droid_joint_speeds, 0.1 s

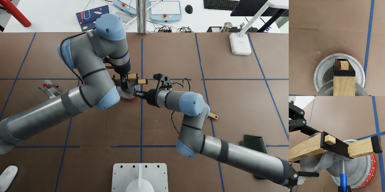R joints 24 -57 84 -29 91 85, 456 19 112, 39 63 -67, 5 -74 -67, 11. L joints -39 -142 -82 -87 -117 203, 525 71 137, 0 -1 -100, 100 8 0, 81. Camera 227 -15 696, 35 -1 -94, -1 -100 1

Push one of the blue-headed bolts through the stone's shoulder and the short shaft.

[0.01, 0.02, -0.02, 0.01, 0.01, 0.00, 1.00, 0.00, 0.00, 0.00, 0.00, 0.00, 0.00, 0.54]
